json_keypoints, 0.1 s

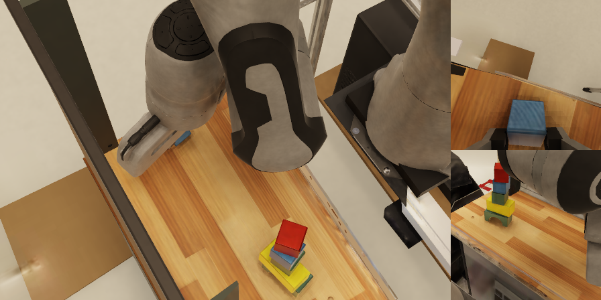R 289 -159 26, 5 -13 -99, -95 -31 0, 30. Camera 432 216 851, -20 -35 -91, -87 50 0
{"arm": {"points": [283.8, -144.0, 145.2, 312.8, -151.5, 26.4, 265.7, -166.9, 26.2]}}

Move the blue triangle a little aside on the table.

{"arm": {"points": [285.1, -145.0, 140.6, 313.0, -152.8, 21.8, 268.1, -167.5, 21.6]}}
